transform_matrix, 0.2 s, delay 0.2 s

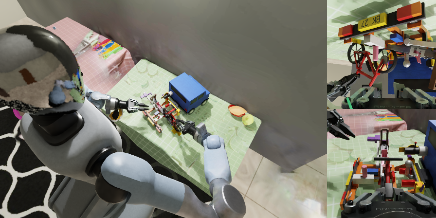R 464 -79 122, 16 87 -46, 98 -18 1, 14. L 399 108 148, 68 -67 -30, 70 71 0, 20. Camera -15 -393 1122, 41 36 -84, 67 -75 0
right matrix: 0.070 0.984 0.164 0.464 0.453 -0.178 0.874 -0.079 0.889 0.013 -0.458 0.122; gripper: 0.014
left matrix: -0.217 0.704 0.677 0.399 0.211 0.710 -0.671 0.108 -0.953 -0.003 -0.302 0.148; gripper: 0.020

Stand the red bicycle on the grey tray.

right matrix: 0.068 0.985 0.157 0.465 0.460 -0.171 0.871 -0.058 0.885 0.013 -0.465 0.126; gripper: 0.000
